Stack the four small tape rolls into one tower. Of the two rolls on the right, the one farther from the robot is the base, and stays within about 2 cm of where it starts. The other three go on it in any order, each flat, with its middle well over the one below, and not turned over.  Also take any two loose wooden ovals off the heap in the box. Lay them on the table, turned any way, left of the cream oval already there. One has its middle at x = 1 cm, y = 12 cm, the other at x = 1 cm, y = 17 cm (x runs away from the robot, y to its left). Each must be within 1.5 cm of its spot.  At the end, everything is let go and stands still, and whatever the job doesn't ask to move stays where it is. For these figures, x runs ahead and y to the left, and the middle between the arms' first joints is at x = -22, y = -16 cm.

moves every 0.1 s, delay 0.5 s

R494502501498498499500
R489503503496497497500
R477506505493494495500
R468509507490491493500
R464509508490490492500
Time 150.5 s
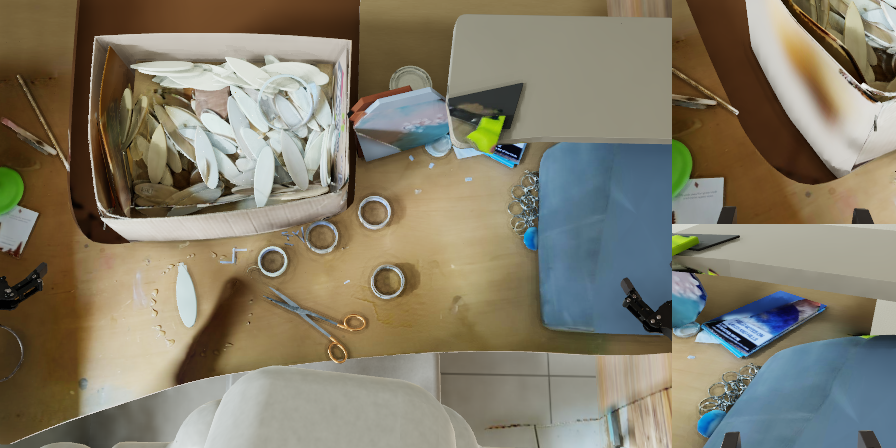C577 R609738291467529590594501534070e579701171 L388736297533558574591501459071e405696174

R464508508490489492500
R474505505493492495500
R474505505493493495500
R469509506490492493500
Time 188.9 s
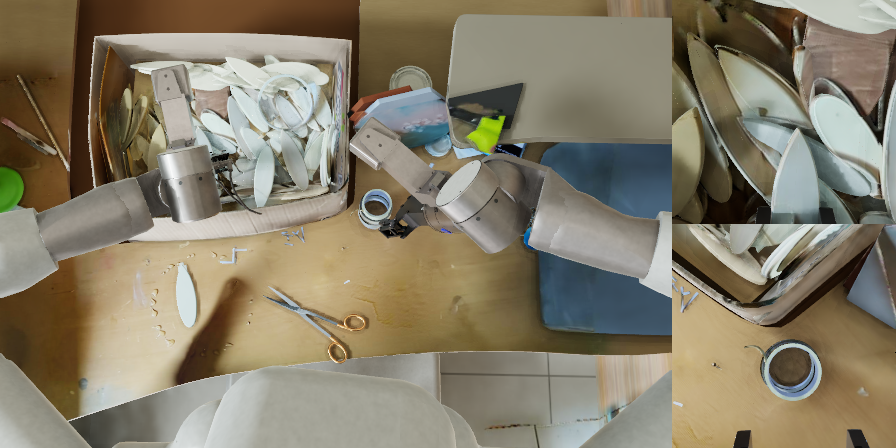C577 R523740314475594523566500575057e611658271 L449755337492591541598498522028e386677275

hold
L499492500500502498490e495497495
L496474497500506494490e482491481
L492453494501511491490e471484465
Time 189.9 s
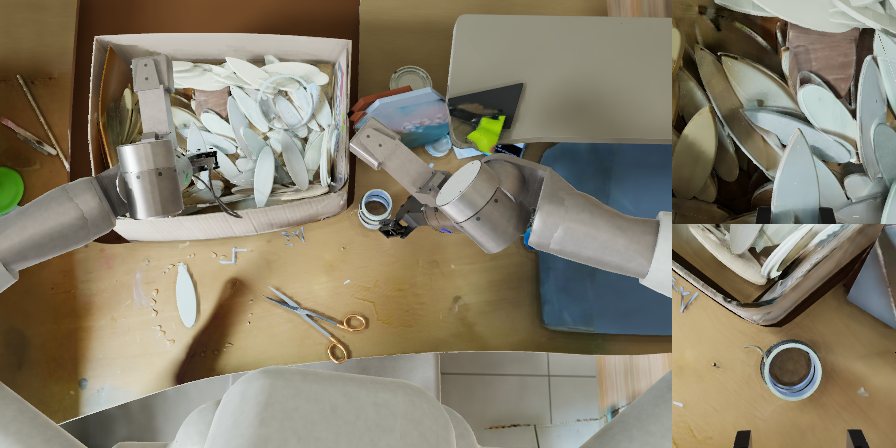C577 R523740314475594523566500575057e611658271 L446736332511591541599487504028e377670263

hold
hold
L497500498e499499497
L490501490499504500490e494496485
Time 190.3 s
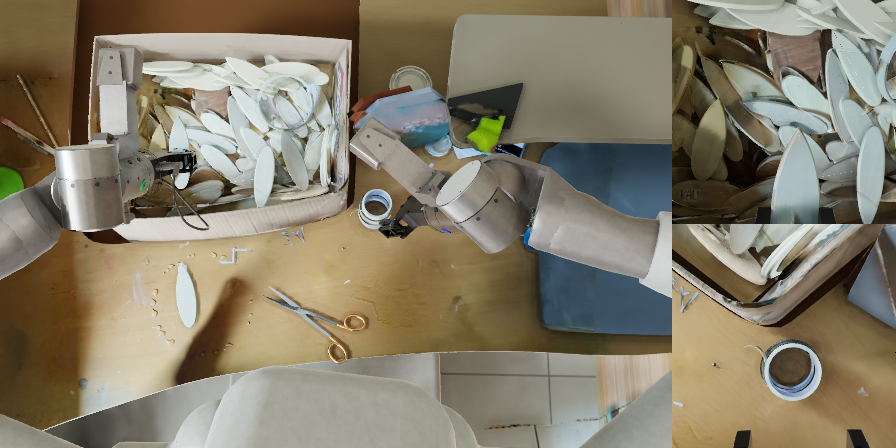C577 R523740314475594523566500575057e611658271 L445729330516589542599483498028e372667255

L481504478496508500490e490492470
L471506466493509500490e488488458
L467506454490510500490e490484449
L467505443488510499490e493483445
L470503438487509498490e498483444
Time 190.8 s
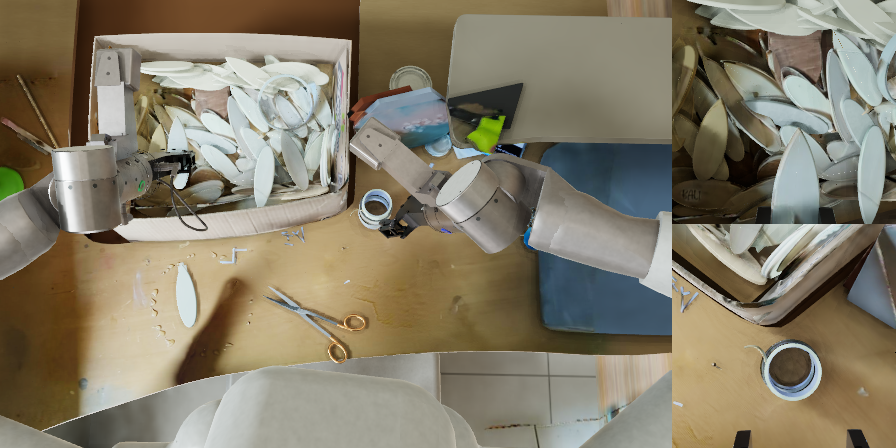C577 R522740314475594523566500575057e611658271 L443729329518589541598483494028e370665250

L475502440487506498490e502484450
L481500449488504498490e504487462
L488499467493502499490e504492476
L494500488e502496490
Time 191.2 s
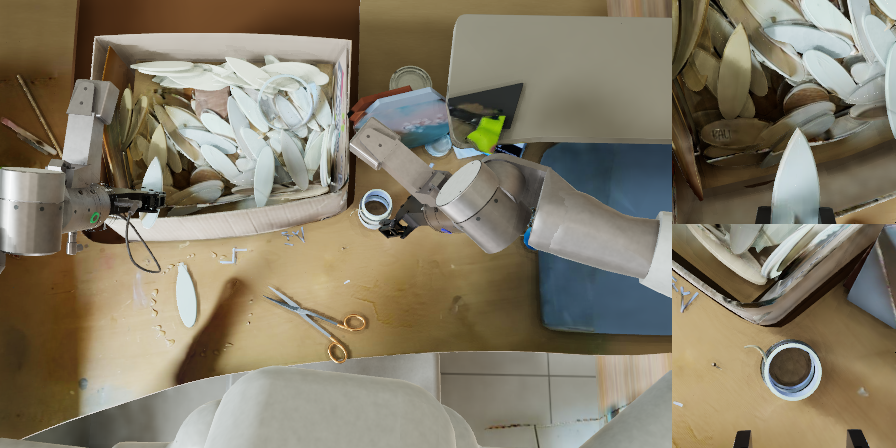C577 R522740314475594523566500575057e611658271 L432732310524594525596480481028e367660233

L499500497
hold
hold
hold
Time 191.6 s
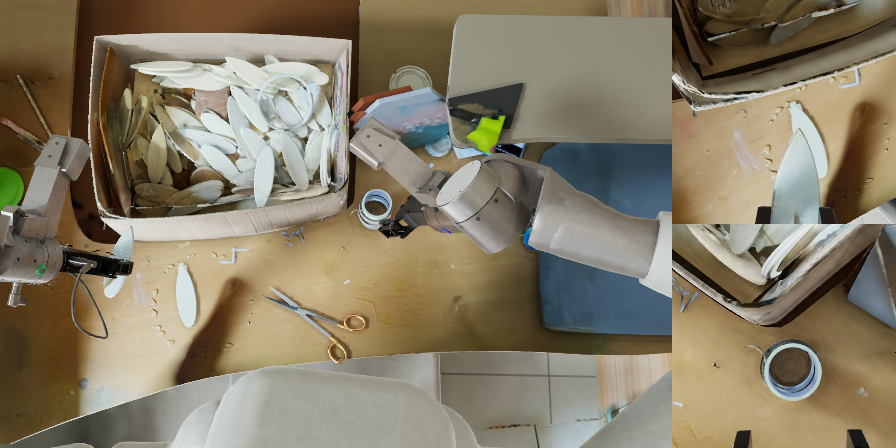C577 R522740314475594523566500575057e611658271 L423732289528596508594474478028e367655217

hold
L500509501499500501490e499501506
L500532502499499505490e497505516
L501557499500499509490e496510528
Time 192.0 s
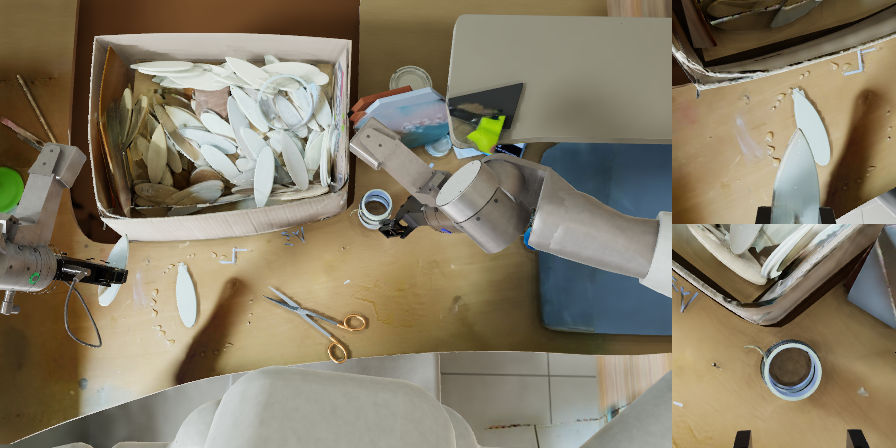C577 R522740314475594523566500575057e611658271 L423732289528596508594475478028e367655218

L507570490500502510490e497513534
L514569481499504509490e498516536
L517557477500505506490e500516531
L514536481500504503490e501511519
L507515488e501505508
L502503496
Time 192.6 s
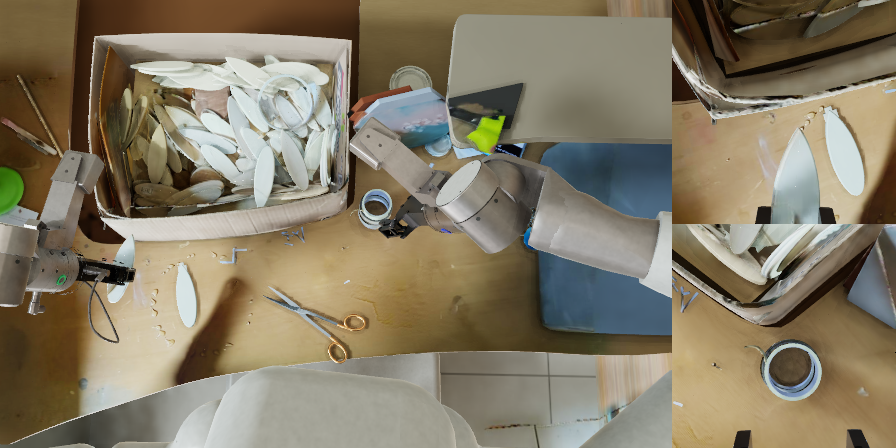C577 R522740314475594523566500575057e611658271 L422751291516598512597487478028e366658224

hold
hold
hold
hold
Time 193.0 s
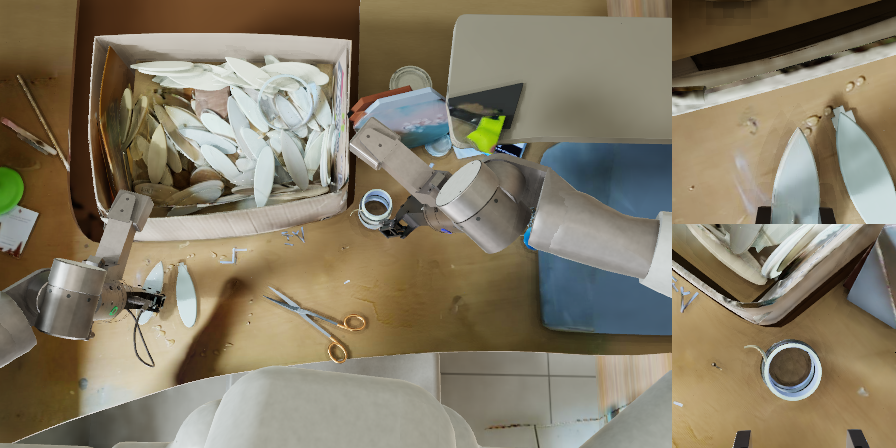C577 R522740314475594523566500575057e611658271 L427766285510599512596493474028e366662233

L500502501
L500504501
L500505500
L500505499
L500505499
L500504499499501500490
L501503499499501500514
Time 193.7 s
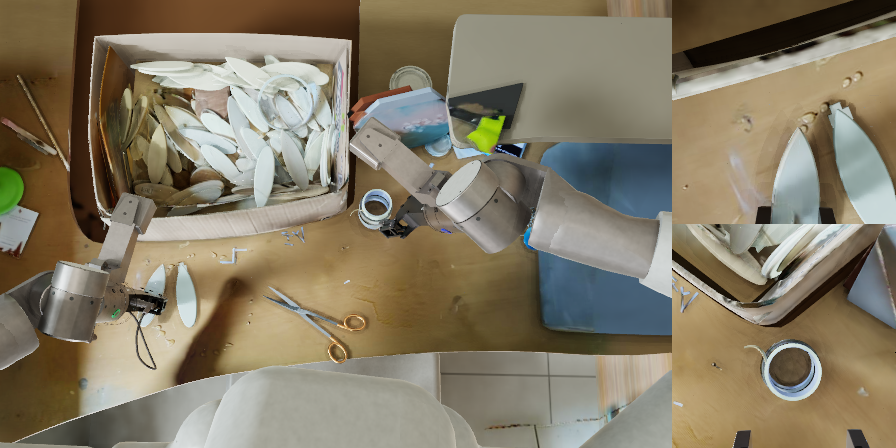C577 R522740314475594523566500575057e611658271 L427767285510599512596493474028e366663233

L501501500500500500514
L500501500500500500510
hold
hold
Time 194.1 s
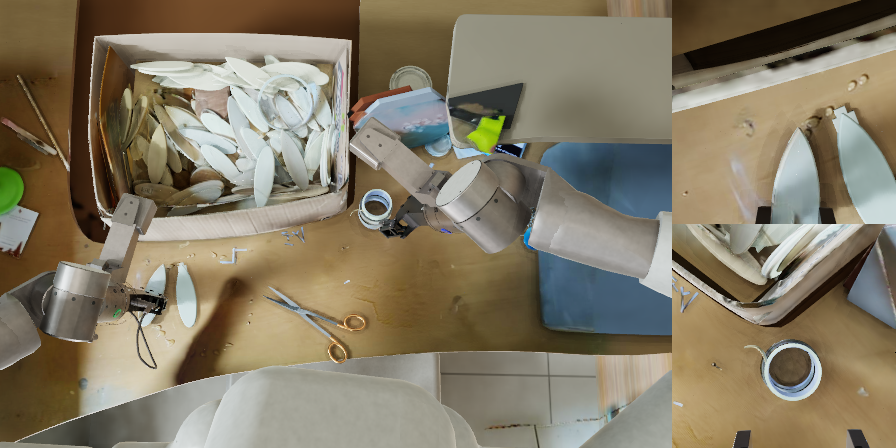C577 R522740314475594523566500575057e611658271 L427769285510599512596493473029e366663234

hold
hold
hold
hold
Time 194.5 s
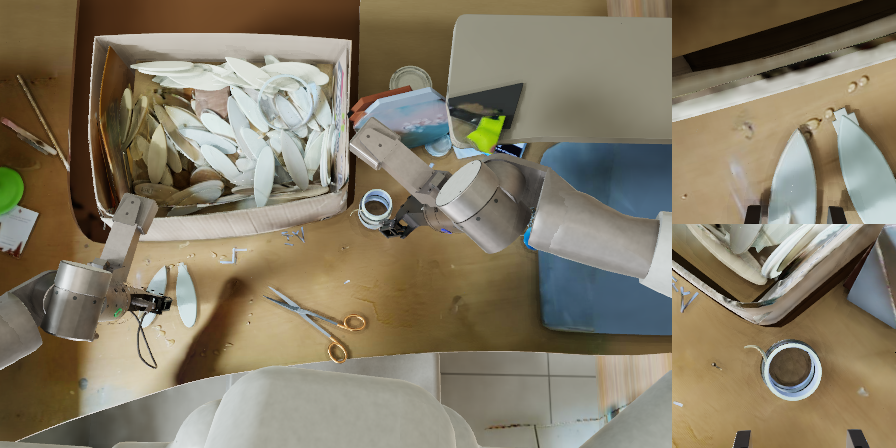C577 R522740314475594523566500575057e611658271 L427769285510599512596493473041e366663234

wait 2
L499493504e500498498
L497474515500498497500e499494491
L496449529501497494500e499488483
L497428535503498491500e499486477
L499419532505500489500e500487474
L500426523506501491500e501490477
L499450514505501495500e501494485
L498478507503500498500e501498493
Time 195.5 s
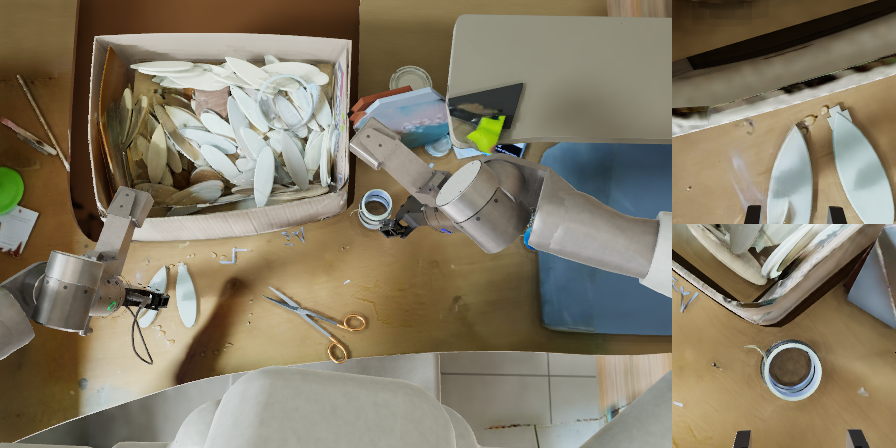C577 R522740314475594523566500575057e611658271 L427759288515599508596488475041e366661231

L499494503
hold
hold
hold
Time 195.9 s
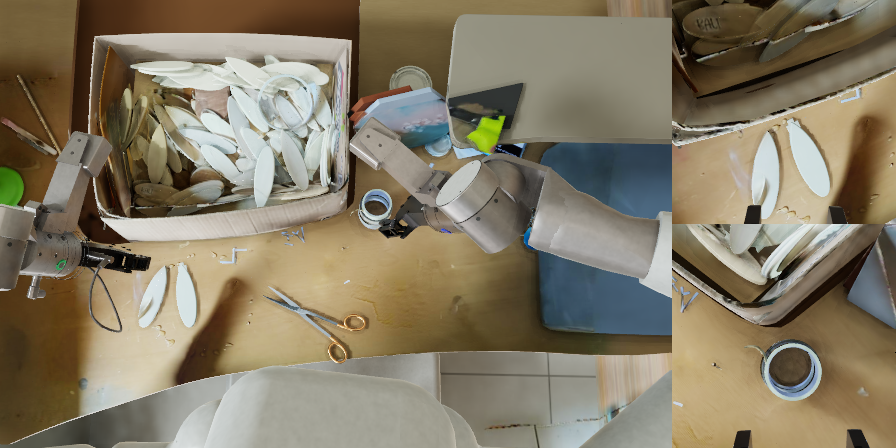C577 R522740314475594523566500575057e611658271 L428732296528595512593476473041e366657224

L502500505501500500500e500501503
L508501516503500501500e499505515
L518503529506499501500e499510530
L529505538508499501500e501514542
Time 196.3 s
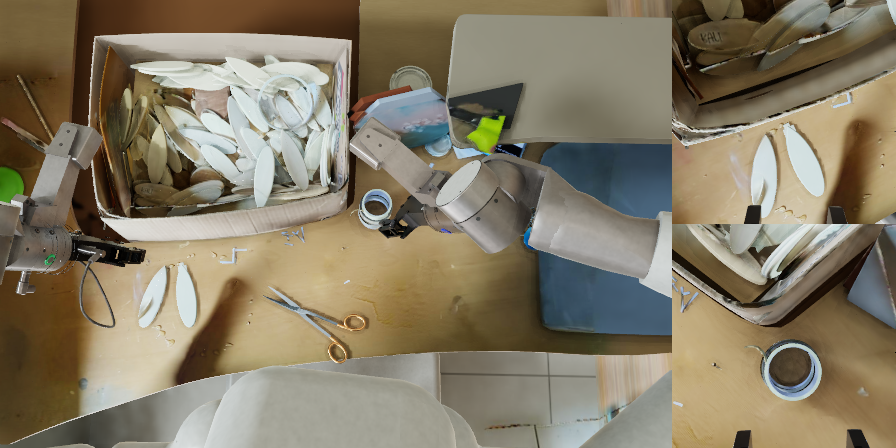C577 R522740314475594523566500575057e611658271 L428731297529595513593476473041e366658225

L537506543508499501500e505516553
L544506543508498502500e511518561
L549506538507497502500e518517564
L552505530505497502500e524515563
L550504523504496503500e529513559
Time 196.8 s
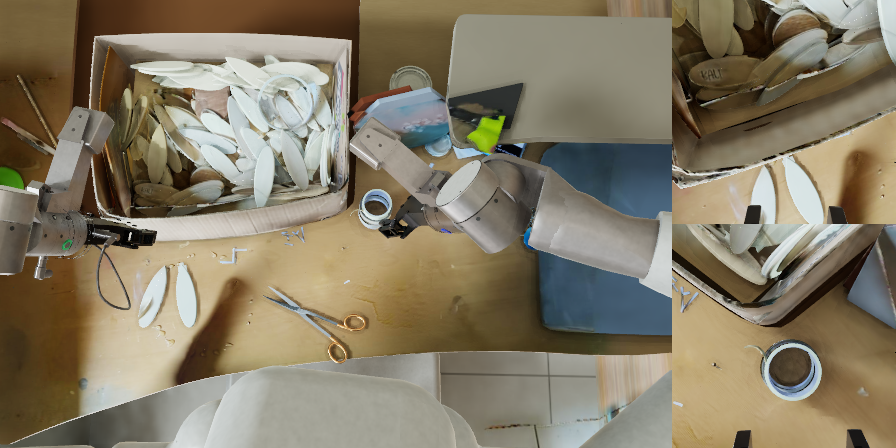C577 R522740314475594523566500575057e611658271 L436732310526594523594480473041e368662237

L546503515503496504500e532511552
L540502507502497504500e530509542
L531501503501498503500e525506530
L519501500e515503517
